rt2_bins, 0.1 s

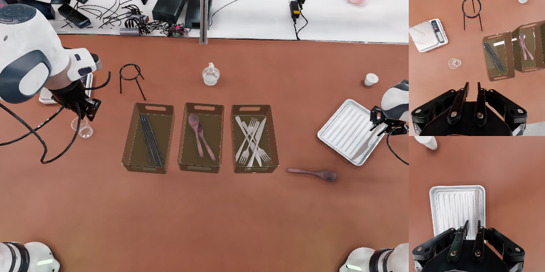R 479 -654 74, 0 -2 -100, -70 -72 2, 26. L 403 345 264, 0 0 -100, -24 -97 0, 27. Camera -5 5 961, 45 -1 -89, 1 -100 2

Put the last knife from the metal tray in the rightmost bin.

0 128 126 128 128 128 127 181 128 128 128 128 128 128 178
